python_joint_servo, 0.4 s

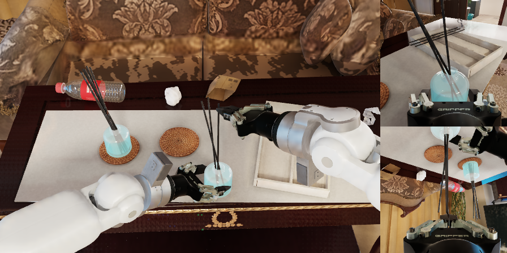R joints 45 38 -74 99 -72 21 -5, 658 -48 255, 69 61 -38, -64 77 7, 2. L joints -16 -52 64 -88 -79 17 3, 643 -51 36, 51 -70 -49, -81 -59 0, 68. Camera 8 -3 886, 69 2 -72, 1 -100 -2
right.servo_j([0.782, 0.657, -1.287, 1.730, -1.263, 0.374, -0.087])
right.gripper.move(0.002)
left.servo_j([-0.281, -0.908, 1.119, -1.537, -1.383, 0.303, 0.047])
left.gripper.move(0.068)

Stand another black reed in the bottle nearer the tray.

right.servo_j([0.774, 0.655, -1.288, 1.734, -1.264, 0.373, -0.090])
right.gripper.move(0.000)
left.servo_j([-0.279, -0.908, 1.121, -1.536, -1.382, 0.305, 0.046])
left.gripper.move(0.058)
